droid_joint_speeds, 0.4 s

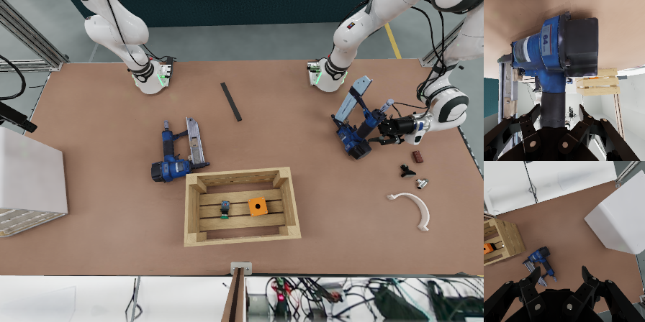R joints -2 0 -3 -86 -1 89 11, 565 -568 505, 6 -4 -100, -26 -97 2, 90. L joints 39 25 0 -126 -53 85 -18, 409 572 164, 8 -98 -21, 99 6 8, 85. Camera 824 27 937, -34 -2 -94, 0 100 -2

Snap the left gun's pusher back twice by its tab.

[0.00, 0.00, 0.00, 0.00, 0.00, 0.00, 0.00, 0.00, 0.02, -0.06, 0.01, -0.13, -0.14, 0.06, 0.03, 0.05]
